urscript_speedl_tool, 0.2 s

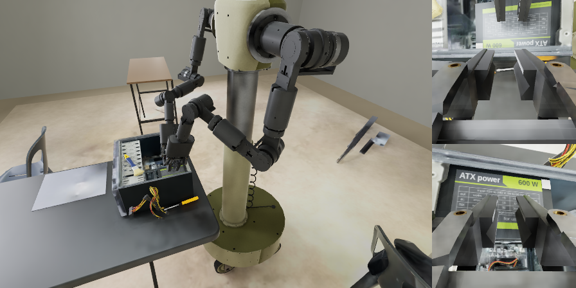R -213 691 826, 6 77 -64, -92 -20 -33, 18. L -187 638 751, -30 92 26, 92 21 33, 20. Base. Camera 876, 0 56 83, 100 0 0

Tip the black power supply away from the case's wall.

speedl(in_tool([-0.016, 0.000, -0.006, -0.01, 0.04, 0.03]), a=5) # right
rq_move(191) # right
speedl(in_tool([0.009, 0.018, 0.023, -0.03, -0.13, 0.07]), a=5) # left
rq_move(188) # left
set_base([0.000, 0.000, 0.01])
